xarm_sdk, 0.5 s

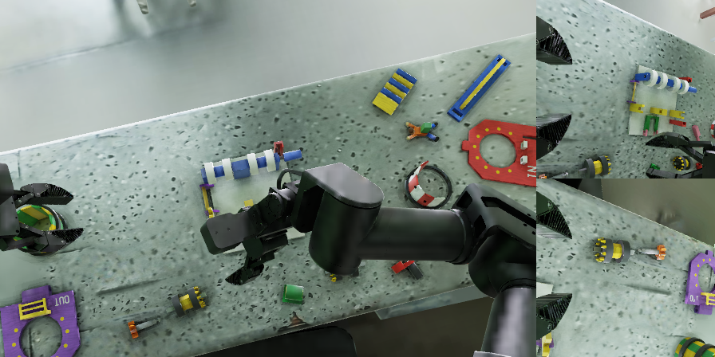R 304 39 102, -14 53 -84, 96 27 0, 61. L 406 282 198, 13 -59 -80, -97 -23 1, 55. Camera 148 -13 1018, 31 -5 -95, -17 -99 0
right.set_servo_cartesian([304.3, 39.0, 101.5, 179.9, -33.1, 105.5])
right.set_gripper_position(496)
left.set_servo_cartesian([405.9, 282.3, 197.9, 179.4, -37.0, -76.4])
left.set_gripper_position(444)

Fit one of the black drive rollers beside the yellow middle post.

right.set_servo_cartesian([274.3, 71.0, 92.7, 179.8, -31.2, 107.3])
right.set_gripper_position(500)
left.set_servo_cartesian([399.7, 300.0, 210.4, 180.0, -35.2, -75.8])
left.set_gripper_position(451)
